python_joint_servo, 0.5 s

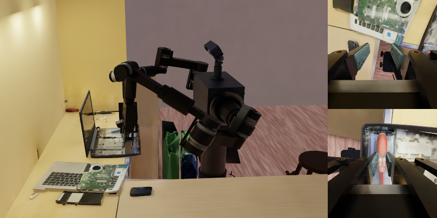R joints 11 93 -46 112 81 -42, 508 43 39, 0 36 -93, 100 0 0, 19. L joints -29 54 -64 78 -110 144, 530 325 149, 9 0 -100, 8 -100 1, 47. Torso joints 270. Base. Camera 575 1724 832, -14 -93 -34, -99 14 0
right.servo_j([0.194, 1.615, -0.797, 1.955, 1.420, -0.726])
right.gripper.move(0.019)
left.servo_j([-0.501, 0.949, -1.120, 1.362, -1.926, 2.521])
left.gripper.move(0.047)
torso.move(0.270)
base.move(0.000, 0.000, 0.000)

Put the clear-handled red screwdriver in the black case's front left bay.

right.servo_j([0.176, 1.604, -0.819, 1.939, 1.400, -0.718])
right.gripper.move(0.032)
left.gripper.move(0.048)
base.move(0.000, 0.000, -0.001)
